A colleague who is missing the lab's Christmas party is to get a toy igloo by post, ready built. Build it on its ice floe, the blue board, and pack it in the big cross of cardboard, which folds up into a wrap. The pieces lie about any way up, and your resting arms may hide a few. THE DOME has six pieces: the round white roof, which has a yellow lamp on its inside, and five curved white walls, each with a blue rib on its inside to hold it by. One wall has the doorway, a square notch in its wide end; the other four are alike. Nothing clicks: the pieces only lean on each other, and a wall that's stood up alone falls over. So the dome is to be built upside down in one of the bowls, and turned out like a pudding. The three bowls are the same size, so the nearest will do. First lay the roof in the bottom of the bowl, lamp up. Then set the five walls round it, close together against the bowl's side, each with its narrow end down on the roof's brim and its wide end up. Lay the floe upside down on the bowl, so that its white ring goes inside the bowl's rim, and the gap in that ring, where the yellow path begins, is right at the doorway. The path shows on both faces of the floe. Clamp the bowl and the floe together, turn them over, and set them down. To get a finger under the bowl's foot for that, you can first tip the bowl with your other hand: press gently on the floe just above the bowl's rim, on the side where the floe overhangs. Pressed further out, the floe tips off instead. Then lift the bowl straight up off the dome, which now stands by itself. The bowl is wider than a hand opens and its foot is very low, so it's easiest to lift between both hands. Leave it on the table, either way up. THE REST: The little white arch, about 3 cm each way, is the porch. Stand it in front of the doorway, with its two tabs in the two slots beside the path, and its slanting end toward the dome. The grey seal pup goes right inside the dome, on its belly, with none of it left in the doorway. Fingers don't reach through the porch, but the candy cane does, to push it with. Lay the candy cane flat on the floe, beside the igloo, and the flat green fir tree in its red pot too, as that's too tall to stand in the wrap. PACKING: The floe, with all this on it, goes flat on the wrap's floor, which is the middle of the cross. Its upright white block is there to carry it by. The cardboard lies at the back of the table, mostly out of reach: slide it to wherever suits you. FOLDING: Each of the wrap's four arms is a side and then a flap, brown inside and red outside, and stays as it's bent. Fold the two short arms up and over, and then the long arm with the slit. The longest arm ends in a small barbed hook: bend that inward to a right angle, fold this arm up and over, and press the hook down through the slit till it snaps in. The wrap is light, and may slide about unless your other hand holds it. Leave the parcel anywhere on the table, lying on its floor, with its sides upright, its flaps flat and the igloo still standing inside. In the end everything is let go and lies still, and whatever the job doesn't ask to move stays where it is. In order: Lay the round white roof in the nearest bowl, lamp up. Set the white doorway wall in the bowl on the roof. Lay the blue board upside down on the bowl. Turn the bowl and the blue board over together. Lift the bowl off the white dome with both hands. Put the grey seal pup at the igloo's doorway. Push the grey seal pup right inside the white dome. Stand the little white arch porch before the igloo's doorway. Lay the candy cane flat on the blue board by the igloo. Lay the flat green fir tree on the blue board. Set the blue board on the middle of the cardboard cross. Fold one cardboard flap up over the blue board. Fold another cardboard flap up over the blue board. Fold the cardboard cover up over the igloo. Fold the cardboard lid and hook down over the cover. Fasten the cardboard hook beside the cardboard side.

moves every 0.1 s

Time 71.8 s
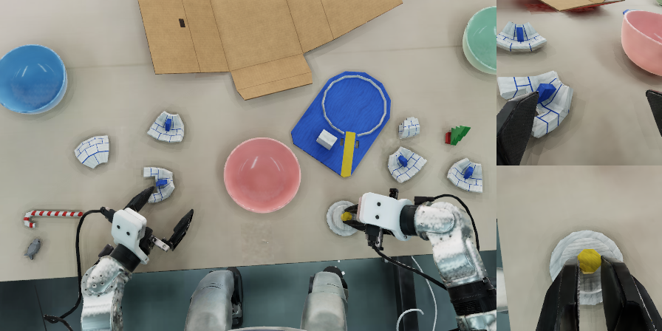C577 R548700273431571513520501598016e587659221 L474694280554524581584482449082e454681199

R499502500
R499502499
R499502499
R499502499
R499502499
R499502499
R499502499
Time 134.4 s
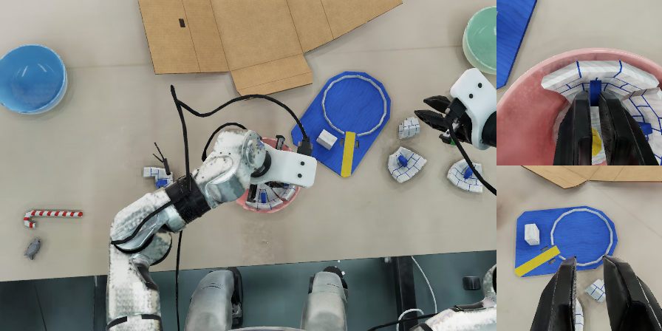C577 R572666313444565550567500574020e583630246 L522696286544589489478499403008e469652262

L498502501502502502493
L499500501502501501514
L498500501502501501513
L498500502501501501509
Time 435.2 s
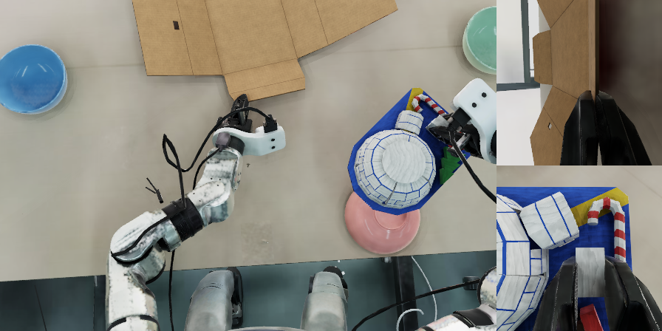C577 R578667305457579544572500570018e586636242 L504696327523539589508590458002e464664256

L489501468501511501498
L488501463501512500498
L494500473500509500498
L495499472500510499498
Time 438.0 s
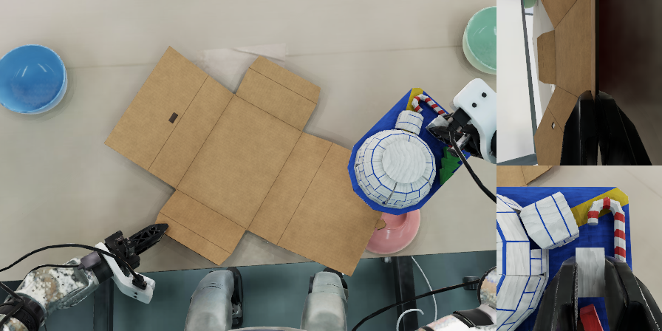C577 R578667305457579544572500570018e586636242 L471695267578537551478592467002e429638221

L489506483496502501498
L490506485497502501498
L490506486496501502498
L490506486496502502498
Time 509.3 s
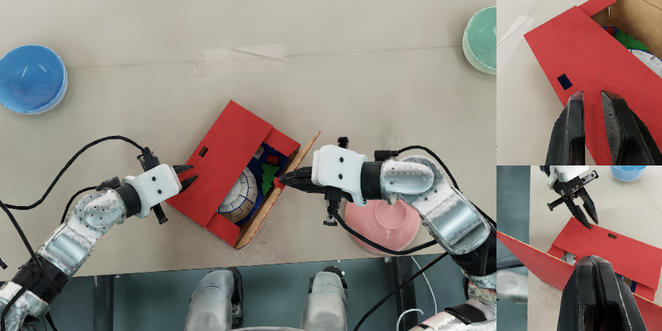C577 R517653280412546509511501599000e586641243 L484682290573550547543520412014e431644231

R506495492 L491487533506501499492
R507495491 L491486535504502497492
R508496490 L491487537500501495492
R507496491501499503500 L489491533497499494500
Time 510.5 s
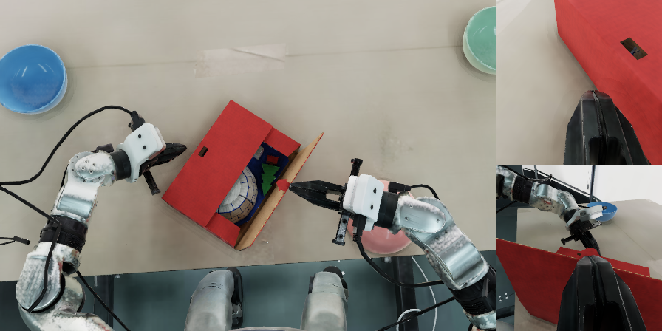C577 R519653278404512527527495596000e589652228 L479694302578550537545497411000e439655243

R490524507496506501500 L512496503506501498500
R482524512494504498500 L513492502506501498500
R476525517491502494500 L512489502506502498500e500504498
R473526518490501492500 L512490501505503497500e502505499
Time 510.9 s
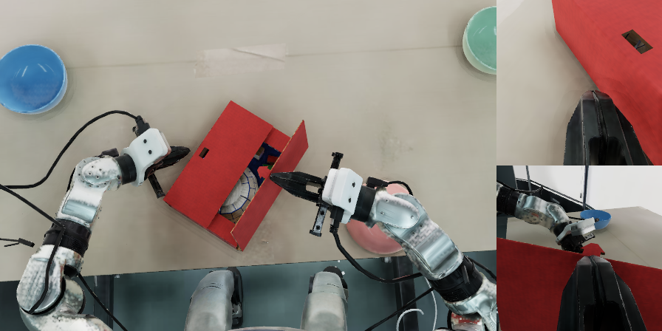C577 R512656283405511530530498595000e585658234 L480696301577550539546498411000e439656242

R472525520491501491500 L510487504505502497500
R470514521496500493500 L507484507506501497500
R472519520495501491500 L507484507506501496500
R473523520495501489500 L506484507506501497500
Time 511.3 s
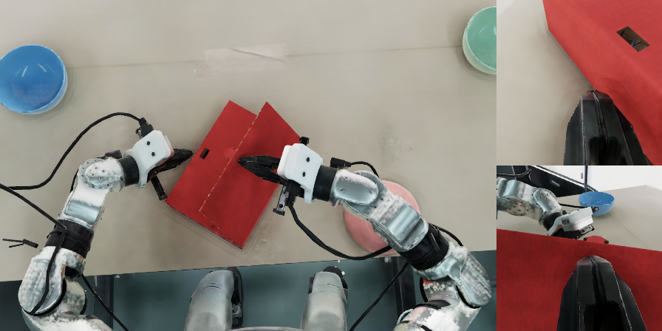C577 R500662290407521529530500595000e577660246 L481696301578550538545498411000e439657241

R476528519494501487500 L506484507506501497500
R478530518494501486500 L506484507506502497500
R487522511496501489500 L505485508506501497500
R490521509496501489500 L505485508506501497500
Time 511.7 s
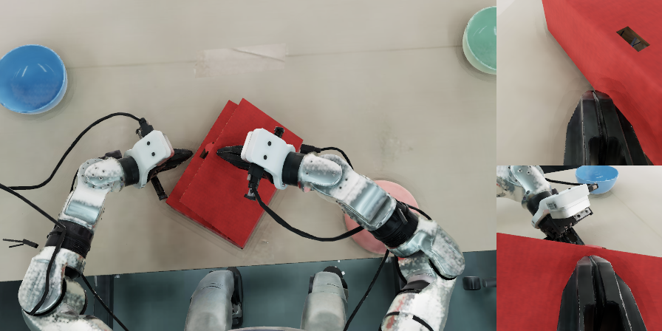C577 R493670295411535528531502595000e569659254 L481696301578550538545498411000e439657241

R491520508496500489500 L506484508506501497500
R490519508496500489500 L506484508506501497500
R493517506497500490500 L506484508506501497500
R495514504498500491500 L506484508506501497500
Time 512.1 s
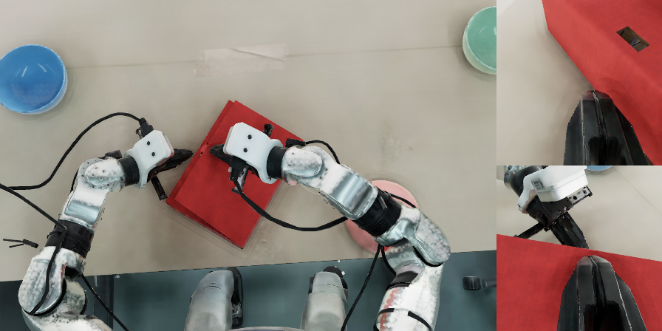C577 R490676297415547526531502595000e564658258 L481696301578550538545498411000e439657242

R497512504499500493500 L505484508506501497500
R498507503499500495500 L505486507505501497500
R498506502499500495500 L503491505504501498500
R498505502499500495500 L502493504503500498500
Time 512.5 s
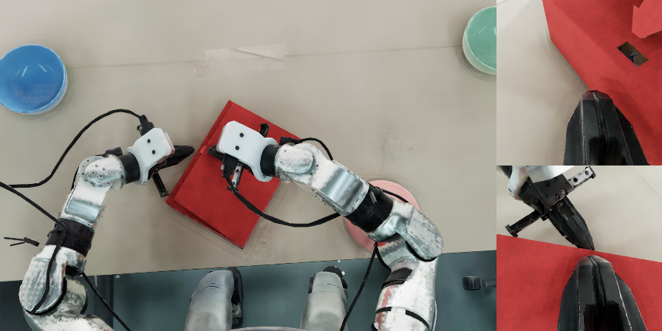C577 R489680298419552525531502595000e562657259 L482694302579548539544500410000e440657242

R497506502500500495500 L502493504
R497506502500500495500 L502493503
R497504502500500496500 L502494502
R498501502 L502494502
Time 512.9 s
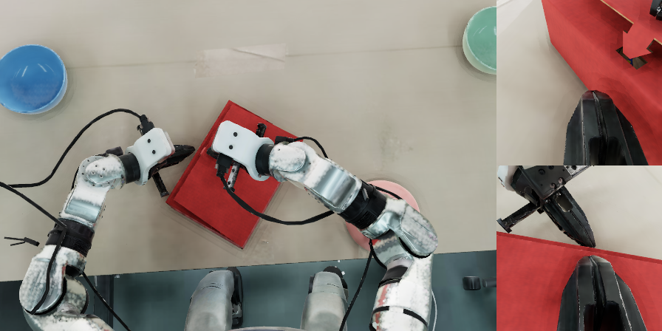C577 R488682298421556525532502595000e560657260 L482694302579548539544500410000e440657242

R498499501 L501494503
R499498501 L501495503
R499497500 L501494503
R499497500 L501494503
R499497500 L501495502
R499497500 L501495502
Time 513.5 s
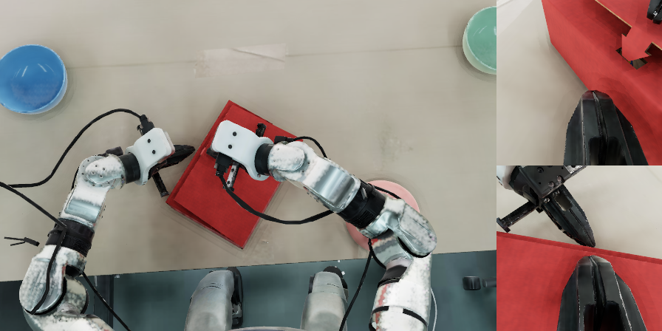C577 R488683299421557525532503595000e560657260 L482694302579548539544500410000e440657242

R499497500 L501494503
R499497500 L501495503
R499497500 L501495503
R499498500 L501494503
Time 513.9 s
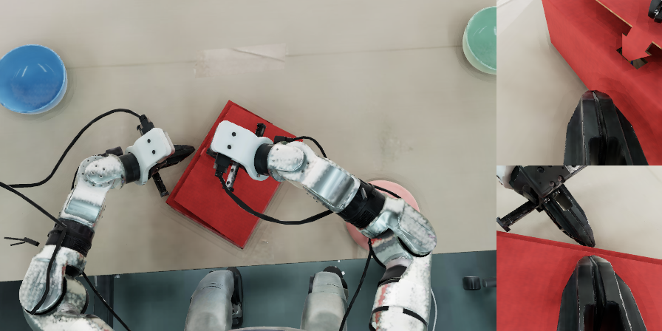C577 R488683298422557525531502595000e560657261 L482694302579548539544500410000e440657242

R499498500 L501495502
L501494502
L501494502
L501495503
L501495503
L501495503
L501495503
L501495503
L501495502
L501495502
L501495502
L501495503
L501495503
L501495503
L498488504502503499500
L496482505502505499500
L498479503501511499500
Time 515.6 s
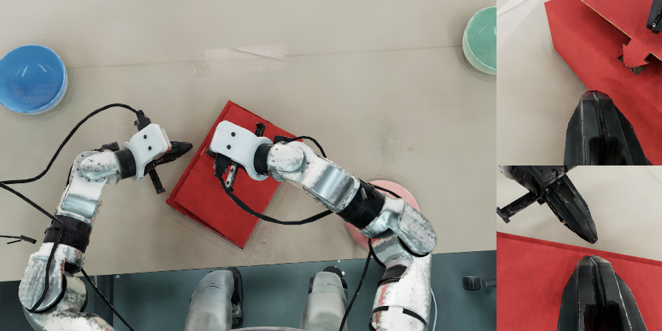C577 R488682298422557525531501595000e560656261 L481691303581547536540500408000e440656243

L502479500501515500500
L504485498501514501500
L504491495501510501500
L506497494500506500500
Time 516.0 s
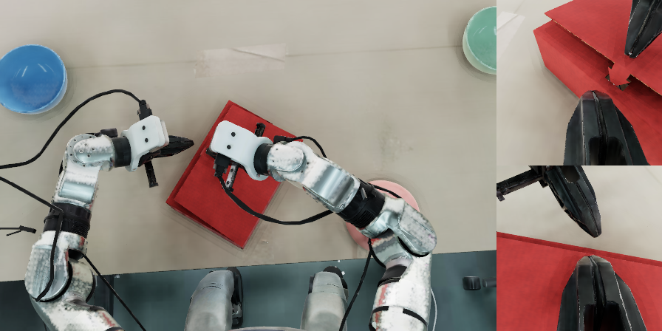C577 R488682298422557525531501595000e560656261 L483686302585546524527500404000e442654247

L507498495501503500500
L507498497
L504499498
hold
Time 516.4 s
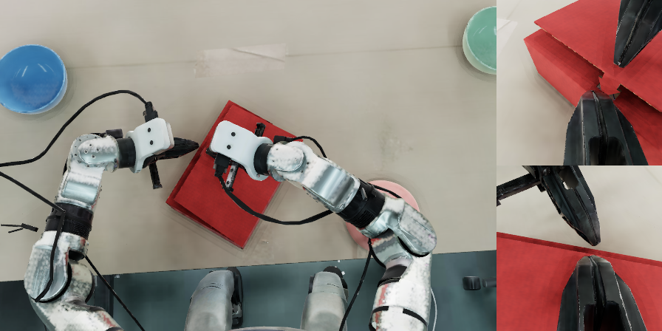C577 R488682299422557525531501595000e560656261 L485685301586546522524501403000e442654247

hold
hold
hold
hold
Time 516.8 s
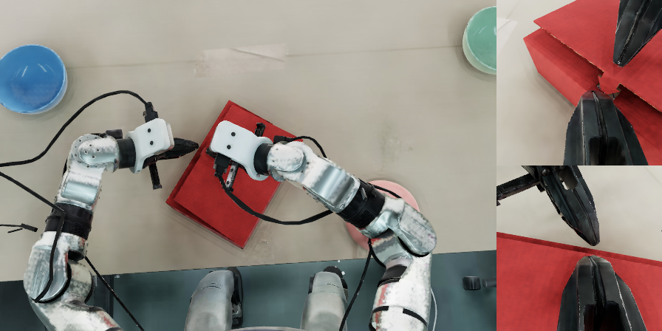C577 R488682299422557525531501595000e560656261 L485685301586546522525501403000e442654247

hold
L501501499
L501502499
L503502498
L503501498
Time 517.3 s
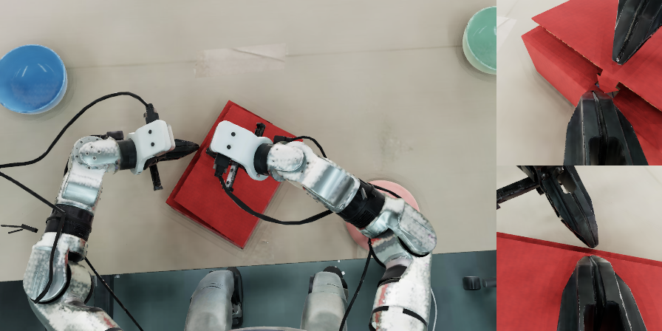C577 R488682299422557525531501595000e560656261 L485686300586546522525501403000e442655246

L504500497
L504499498
L504499498
L504500497
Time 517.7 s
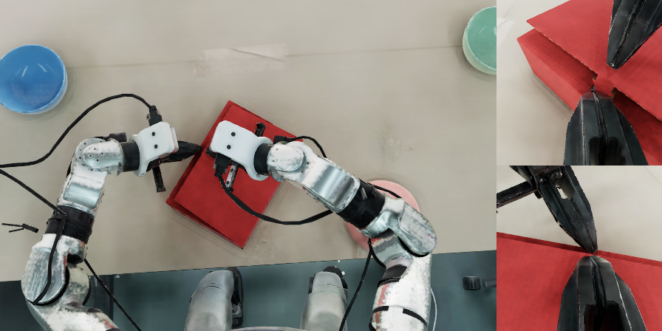C577 R488682299422557525531501595000e560656261 L486686300586547523525502403000e441654246

L503500498
L502499498
L502499500
hold
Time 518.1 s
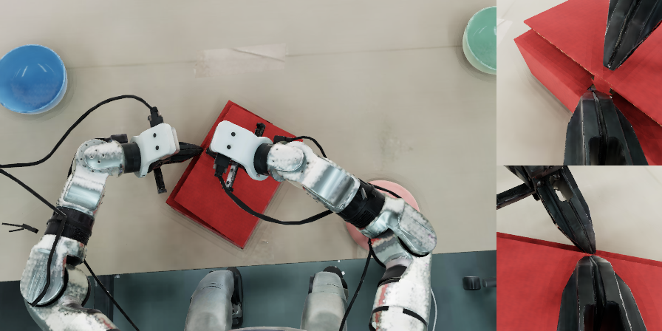C577 R488682299422557525531501595000e560656261 L486686299586547523525501403000e441654245

hold
hold
L498499502
L496499503
L494498505
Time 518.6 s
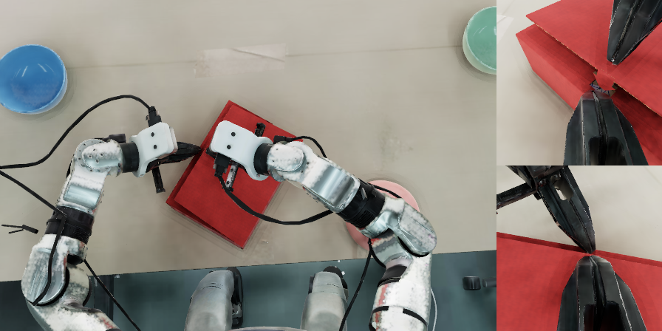C577 R488682299422557525531501595000e560656261 L485687300585547523525500403000e442655246

L494497505
L493497506
L493497506
L496496505
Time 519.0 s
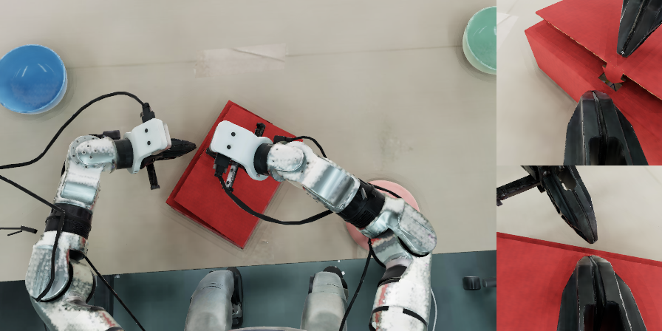C577 R488682299422557525531501595000e560656261 L483687301586546522525500403000e442655247

L498497503
L500497501
L500497501
L500497501
L500497501
L500497501
L500498501
L500497501
L500497501
L500498501
L500498501
L500498501
L500498501
L500498501
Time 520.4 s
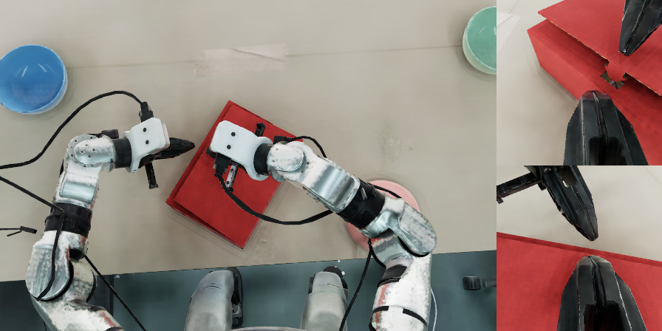C577 R488682299422557525531501595000e560656261 L483686301586546523525501403000e443655247

L500498501
L500498501
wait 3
R500503500
R500506500
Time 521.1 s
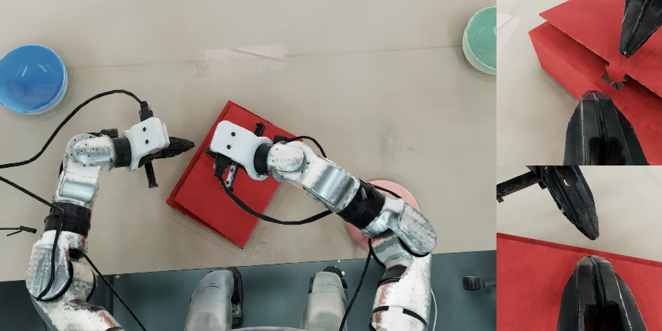C577 R488682299421556525531501595000e560656261 L483686301586546523525501403000e443655247

R500507500
R502511500
R502512499
R502511499
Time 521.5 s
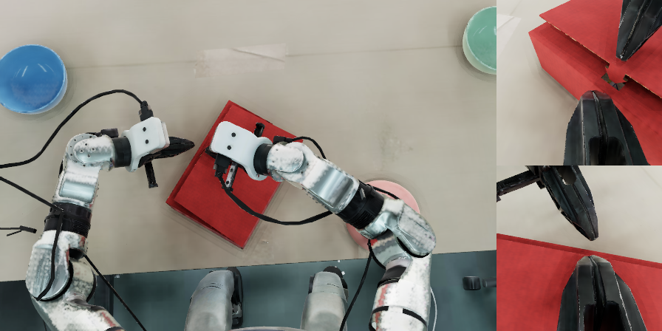C577 R487683299421555526531500595000e560657260 L483686301586546523525501403000e443655247

R502513498
R502515498
R502513498
R503513498
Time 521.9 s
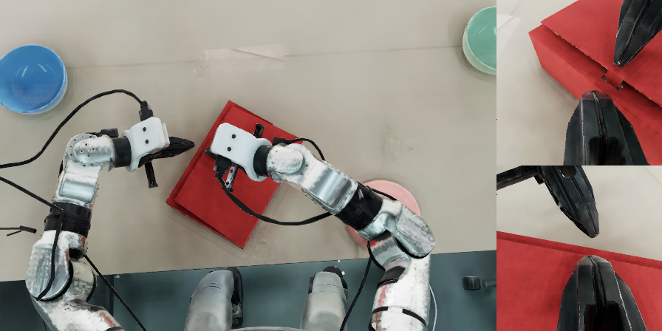C577 R487685299421555526531500595000e559658260 L483686301586546523525501403000e443655247

R503514498
R503515498
R503515497498500498500
R503517497498500497500
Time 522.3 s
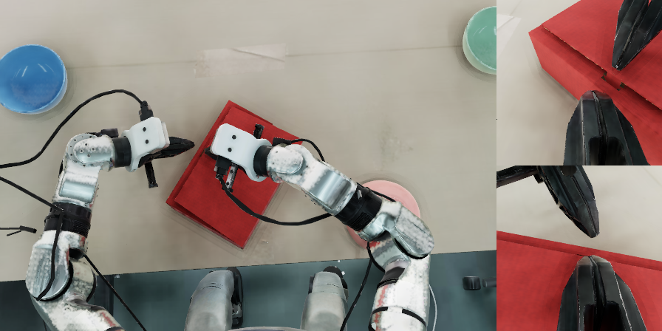C577 R487685299420554526531499595000e559659259 L483686301586546523525501403000e443655247

R504518497497500497500
R504520497497500496500
R505522496496501496500
R505522496496501496500
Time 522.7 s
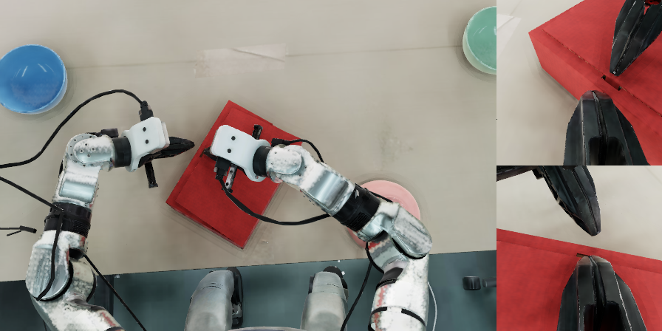C577 R487687299419553526530499595000e559660259 L483686301586546523525501403000e443655247

R505520496496501496500
R506520496496501496500
R506519495496501496500
R507519495496501495500
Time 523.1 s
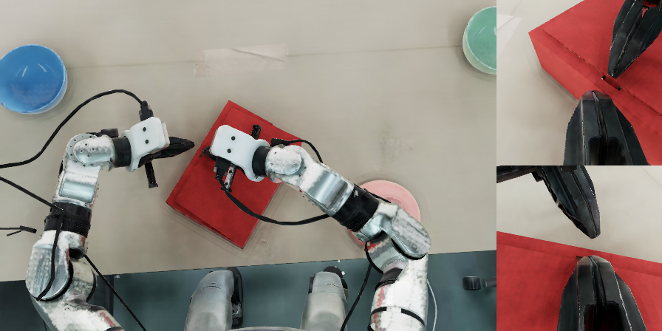C577 R486687300419552526530499595000e559660259 L483686301586546523525501403000e443654247

R507519495496501495500
R507519495496501495500
R507519495496501495500
R507519495495501495500
R507519495495501495500
R506512495495501495500 L497497502
R505505496495501495500 L493493504
R505498496495501495500 L489492504500500500515
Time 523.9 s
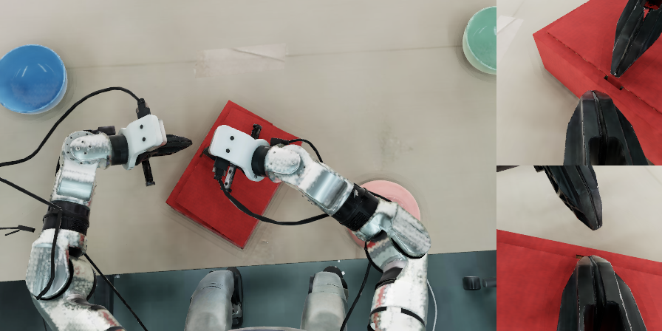C577 R487687299420555526530499595000e559659259 L481684302586546523525501403002e443654248

R504492497496501497500 L488493502500499500515
R509481496499500501519 L488494499500500500529
R513471495502499503519 L488494498500500500520
R518469492502499503538 L488494499500499500527
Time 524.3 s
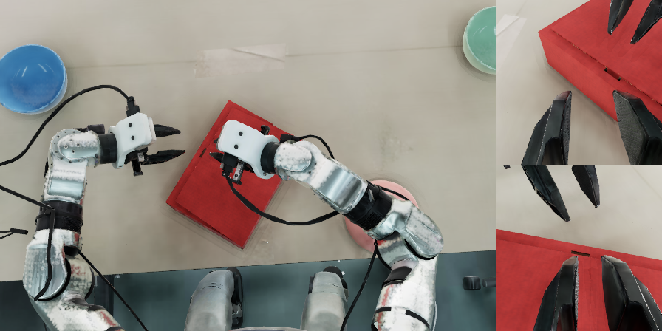C577 R491680299421555527531498595025e562656260 L478683302586547522524501403036e443653248

R517472489500499503527 L489494499500499500519
R515476489500499503513 L491494500500499499510
R509487492 L494496500
R508492493498499501526 L495497500500499499519
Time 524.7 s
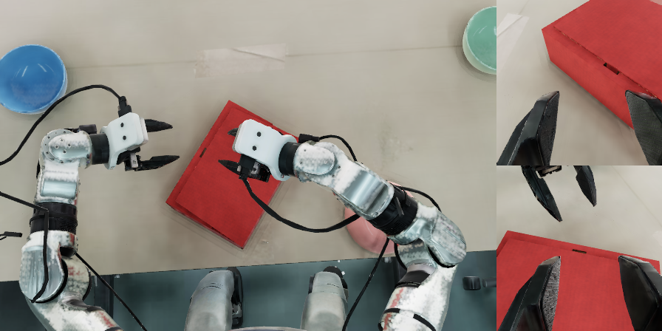C577 R496671297419552528531496595050e568653258 L476681301586547522525501403055e442652247

R510494494497499500526 L495497500500499499519
R512494494498500500514 L494497500500499500509
R509494494 L494497500
R507495495 L495497500
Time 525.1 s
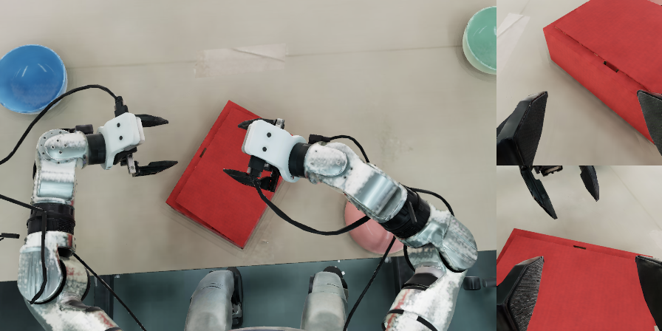C577 R499668296419552528530496595070e570651257 L474681301585547522525501403069e442652247

R507497496 L496498500
R507497496 L496497500
R507498496 L496497500
R507498496 L496497500
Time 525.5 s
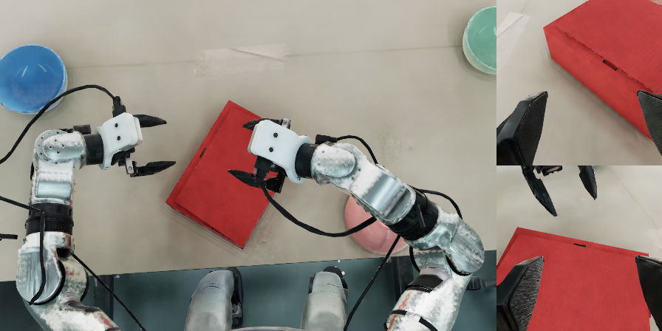C577 R501666295419552528530496595070e572650256 L474680301585547522525501403069e441651247

R505500497 L497498500
R503502498 L498498500
R502503498 L498499501
R502504499 L498499501
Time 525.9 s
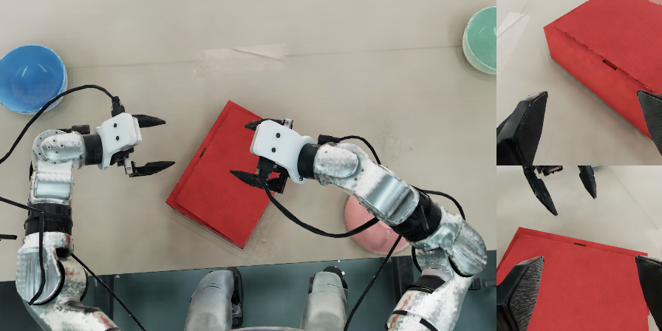C577 R501665295419552528530496595070e572650256 L473680301585547522525501403069e441651247

R502504499 L498499501
R502503499
R502503499
R502504499
R502504499
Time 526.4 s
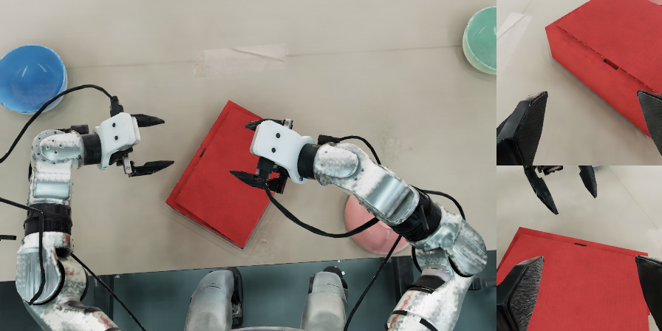C577 R501665295419552527530496595070e572650256 L473680301585547523525501403069e441651247

R502503499
R502504499
R502504499
R502504499
R502504499
R502504499
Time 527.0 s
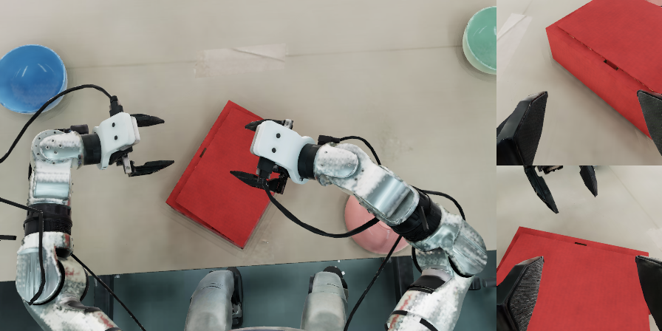C577 R501666295419552527530497595070e572650256 L473680301585547523525501403069e441651247

R502502499
R501501500
R501501500
hold
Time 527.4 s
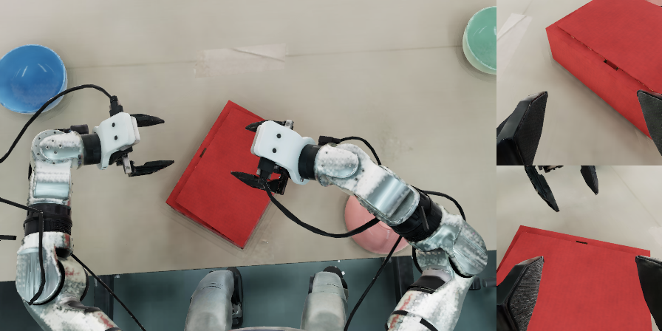C577 R502666295419552527530498595070e573650256 L473680301585547523525501403069e441651247

hold
hold
hold
hold
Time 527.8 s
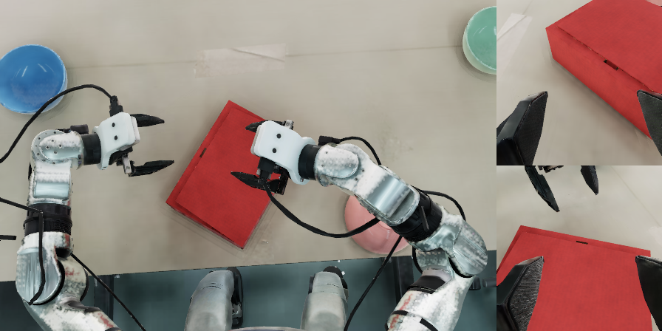C577 R502666295419552527530498595070e573650256 L473680301585547523525501403069e441651247

hold
hold
hold
hold
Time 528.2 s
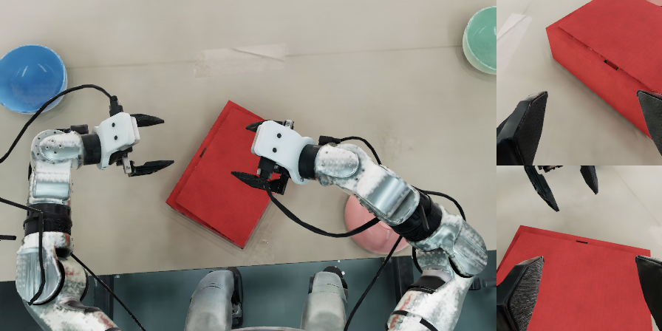C577 R502666295419552527530498595070e573650256 L473680301585547523525501403069e441651247

hold
hold
hold
hold
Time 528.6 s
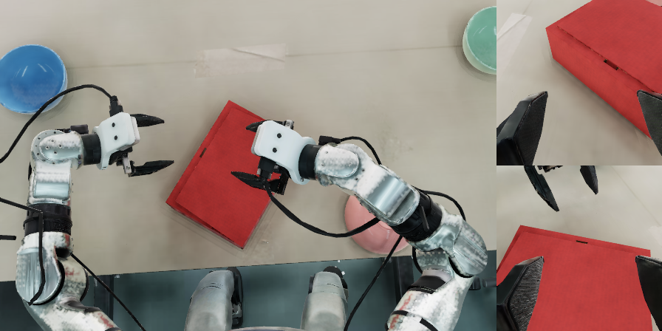C577 R502666295419552527530498595070e573650256 L473680301585547523525501403069e441651247

done
